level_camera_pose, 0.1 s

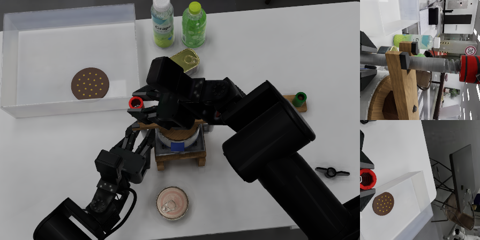R -79 767 302, -79 57 21, 24 -2 97, 28. L -79 921 305, 37 17 91, 93 -8 -36, 24. Camera 1034, 0 94 33, 100 0 0
R480692326421557521524498597028 L480730326537517591593492464024

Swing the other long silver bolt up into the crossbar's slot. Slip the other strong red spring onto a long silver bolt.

R479693325421558520524498597014
